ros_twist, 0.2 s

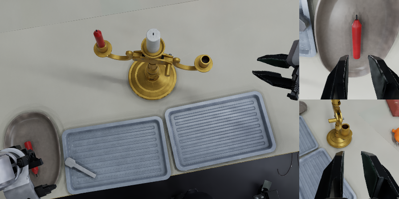R 304 -180 209, 49 71 -50, 82 -57 0, 22. L 245 292 57, 21 2 -98, -15 99 -1, 25. Camera 142 50 822, 22 -4 -97, -19 -98 0

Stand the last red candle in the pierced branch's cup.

right_twist: {linear: {x: 0.000, y: 0.000, z: 0.000}, angular: {x: 0.00, y: 0.00, z: 0.00}}
right_gripper: {position: 0.023}
left_twist: {linear: {x: 0.017, y: 0.002, z: -0.047}, angular: {x: 0.00, y: 0.22, z: 0.03}}
left_gripper: {position: 0.036}
